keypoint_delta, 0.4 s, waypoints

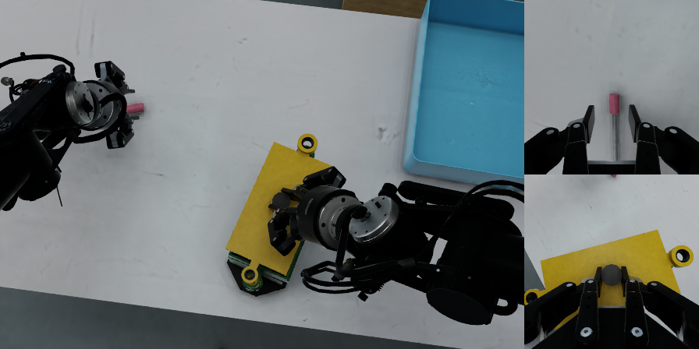R 31 830 176, -39 86 32, 63 0 77, 27. L -229 955 375, 15 92 36, 13 35 -93, 43. Camera 1019, 0 97 25, 100 0 0

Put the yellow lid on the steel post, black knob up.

R500500500517500520482500478 L500502505497499503497503495
